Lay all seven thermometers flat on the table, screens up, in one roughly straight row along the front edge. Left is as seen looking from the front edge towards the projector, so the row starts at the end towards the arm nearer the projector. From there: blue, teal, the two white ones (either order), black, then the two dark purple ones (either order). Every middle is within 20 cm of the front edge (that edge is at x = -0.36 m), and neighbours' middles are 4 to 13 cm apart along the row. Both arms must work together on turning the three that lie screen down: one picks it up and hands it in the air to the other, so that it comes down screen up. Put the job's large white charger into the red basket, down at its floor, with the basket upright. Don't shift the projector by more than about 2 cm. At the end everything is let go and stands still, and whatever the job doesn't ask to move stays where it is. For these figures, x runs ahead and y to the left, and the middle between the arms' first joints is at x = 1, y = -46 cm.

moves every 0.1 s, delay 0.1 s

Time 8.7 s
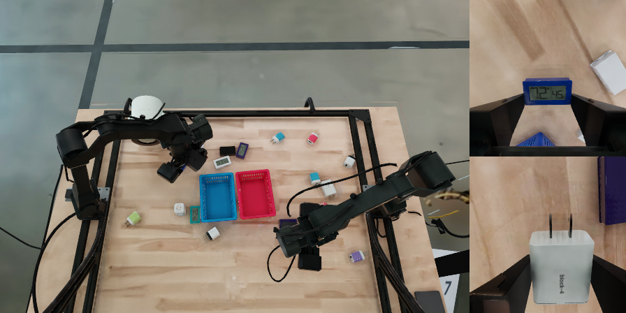C565 R553747291501600499511501599040 L455750354499600501553500585057

R499485499 L500489501
R500485499 L501490500
R499485500 L501489500
R499485500 L500489500
R500486500 L499489500
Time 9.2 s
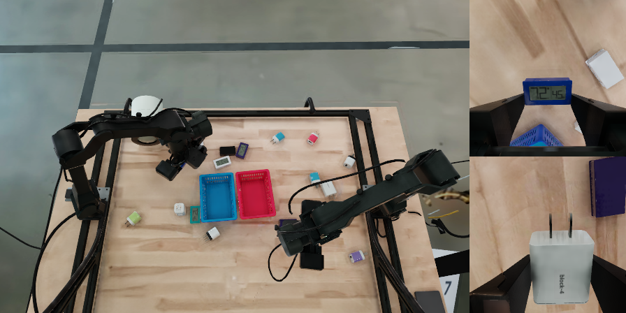C565 R553740291500600499511501599040 L455745354499600501553500585057

R500491500 L500494500
R499496499 L501498501
L500500501
L500499500
L498495489500498500490
L496490478500496500490
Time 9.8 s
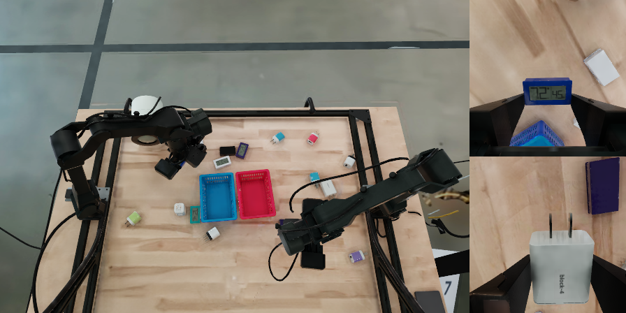C565 R553738291500600499511501599040 L455743353499600502552499585057

L494490471500495500490
L494493470500495500490
L494496470500494500490
L494497469500494500490
L493498469500495500490
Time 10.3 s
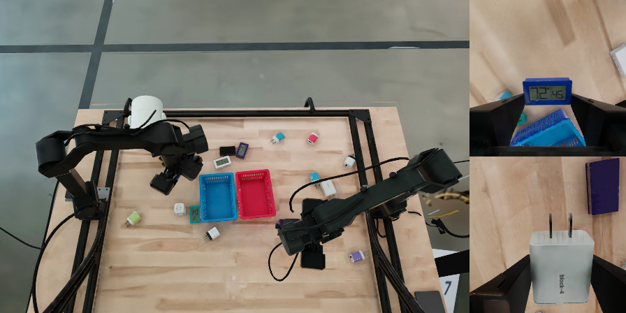C565 R553738291500600499511501599040 L452739338499600502544499590057

L493498469500495500490
L494497469500495500490
L495498470500494500490
L494499470499494500490
L493499469500495500490
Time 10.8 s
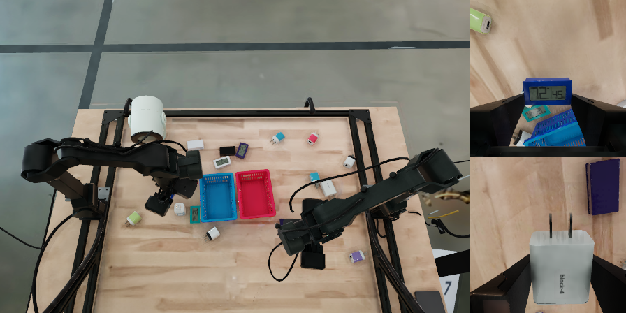C565 R553738291500600499511501599040 L449738323499600502536498593057

L494499469500495500490
L494499469500495500490
L494500469499494500490
L494500469500494500490
L493501470500494500490
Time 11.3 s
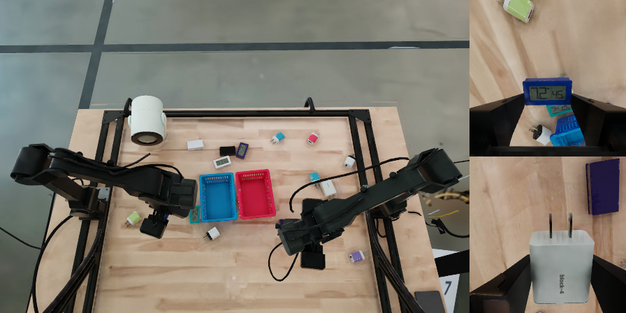C565 R553738291500600499511501599040 L446738307499600502527498596057

L494501469500494500490
L494501469499495500490
L495501469500495500490
L495502470500494500490
L495503470500494500490
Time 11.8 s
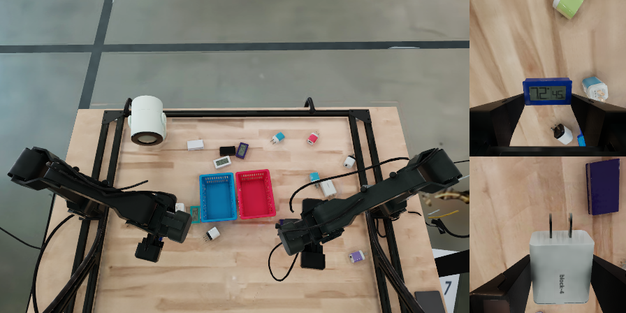C565 R553738291500600499511501599040 L443738292499600503519498598057

L494504469499494500490
L494504469500495500490
L494505470500495500490
L495506470500495500490
L497504482500497500490
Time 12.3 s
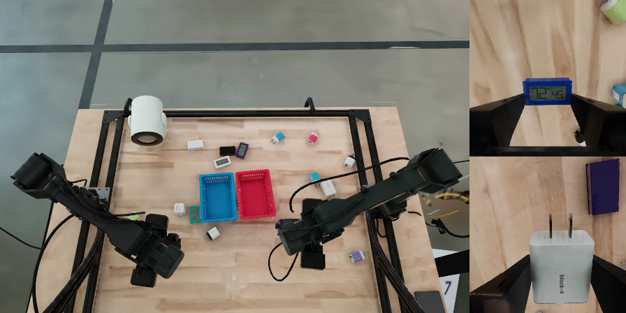C565 R553738291500600499511501599040 L441741276499600503509497600057

L498504485500497500490
L498506484499497500490
L497506482499497500490
L498504489
L500505493500498500490
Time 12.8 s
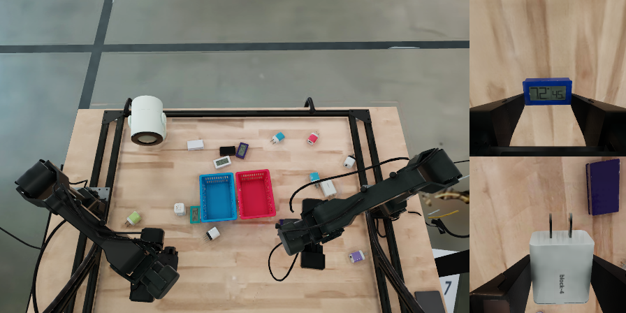C565 R553738291500600499511501599040 L439743269499600502505498600057

L500507494
L499507494500498500490
L499506495
L499505496500498500490
L500504497
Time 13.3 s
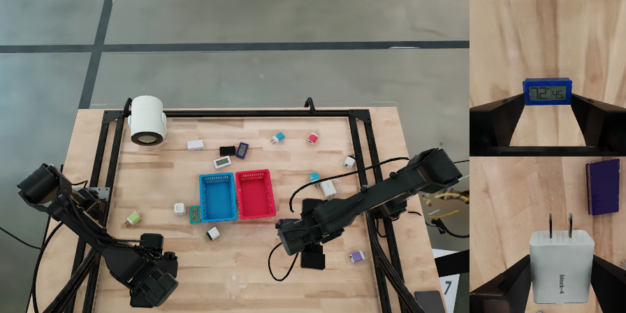C565 R553738291500600499511501599040 L439746267499600502503498600057

L500504497
L499504497
L499504498500499500490
L500502499
hold
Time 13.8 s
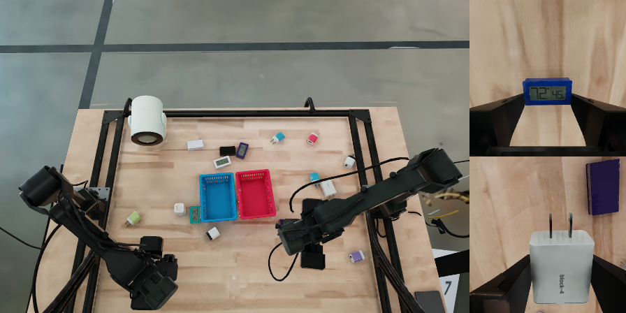C565 R553738291500600499511501599040 L439748265499600502501498600057

hold
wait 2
R495499502501501499490
R481496509500504500490
R464493519500507500490
R451493532500510500490
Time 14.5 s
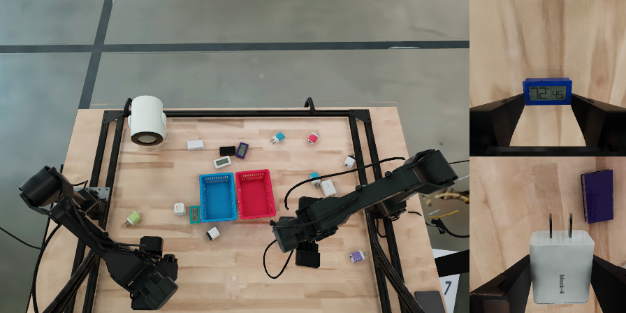C565 R546736294500600499516501599040 L439748265499600502501498600057

R444493544501512500490
R444495555500513500490
R450498561500513501490
R460501559500511501490
R472503550501509500490
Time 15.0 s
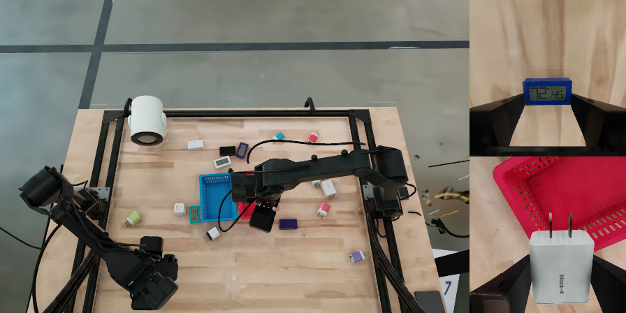C565 R520735320499600499537501593040 L439748265499600502501498600057

R484502533500505499490
R494501514
R498501503
hold
hold
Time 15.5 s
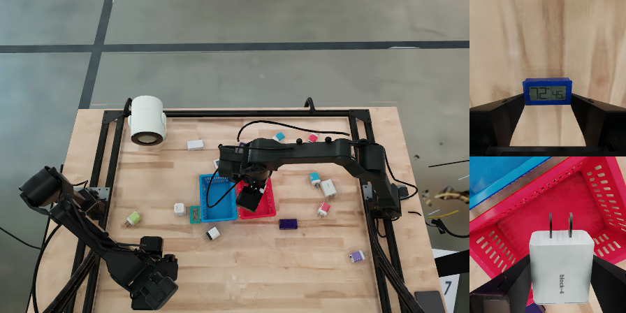C565 R516736328500600499540500591040 L439748265499600502501498600057

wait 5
R500505500 L500502500
R499510500 L500504500
R500513499 L500505500
R500514499 L500505500
R500514500 L500506500
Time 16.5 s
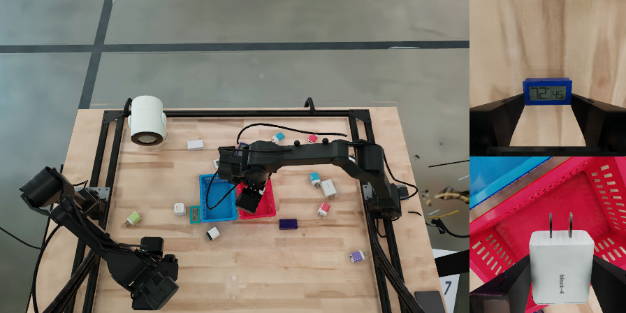C565 R516740328500600499540500592040 L439750265499600502501498600057

R500513500 L500506500
R500513499 L500505500
R500513499 L500505500
R500514499500500501490 L500506500
R500513500 L500506500
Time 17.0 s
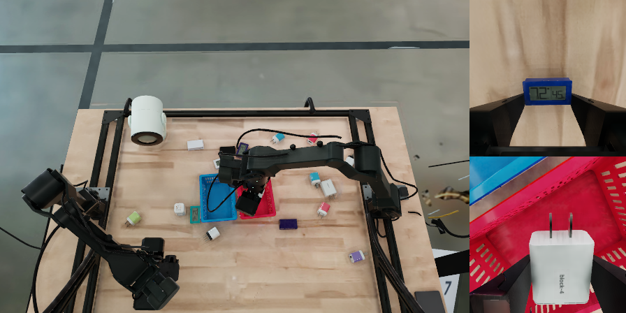C565 R516747327500600499540501592040 L439752265499600502501498600057

R500514500 L500505500
R500513499 L500506500
R500513500 L500505500
R500513500 L500505500
R500510500 L500506500
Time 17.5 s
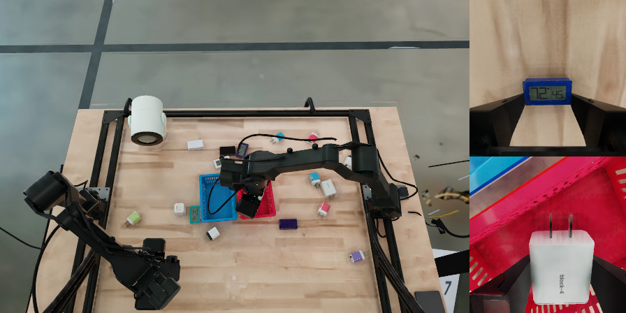C565 R516753327499600499540501592040 L440755265499600502501498600057

R501508500 L500507500
R500504500500500500517 L500504500500500499515
R500501500500500500517 L499501500500500499515
R501495500500500500513 L499496500500500500511
R501490500 L500492500
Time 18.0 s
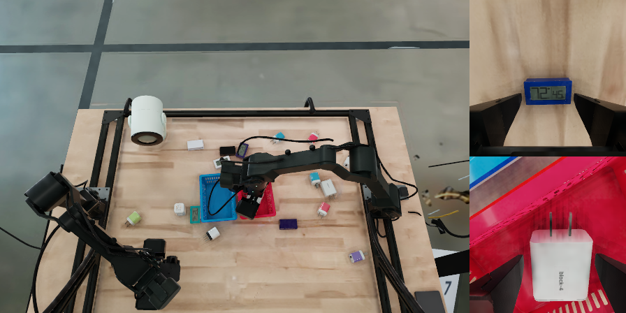C565 R516755327499600499540501592055 L439756265499600502501498600069

R500486500 L500490500
R500485500 L500489500
R501485500 L500490501
R501485499 L500490500
R500485499 L499490501
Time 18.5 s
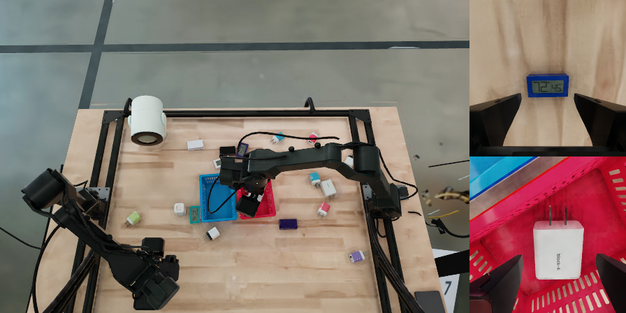C565 R516748327499600499540501592055 L439751265499600502500498600069

R501486500 L499489500
R501486501 L499489500
R501486499 L499489500
R500485499 L500490500
R500485499 L500490500
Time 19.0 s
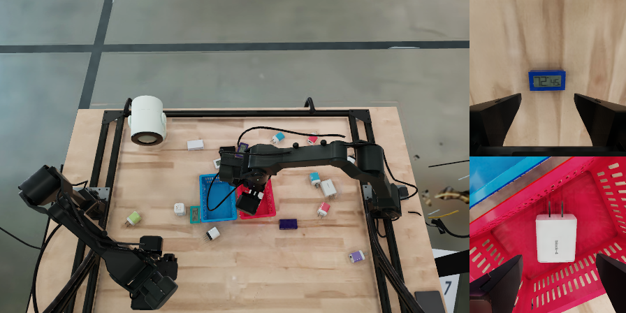C565 R516741327499600499540501592055 L439746265499600502500498600069

R501486500500500500524 L500490500500500500510
R501486500500500500524 L500490501500500500510
R500491500500500500515 L500493500500500500507
R500496500 L500497500
hold
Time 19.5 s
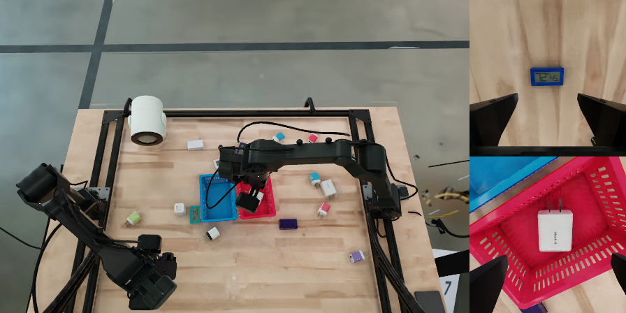C565 R516736327499600499540501592078 L439742265499600502500498600078

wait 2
L504500504
L516500515499499498500
L531498530498499495500
L540498546498499493500
L543497560499498491500
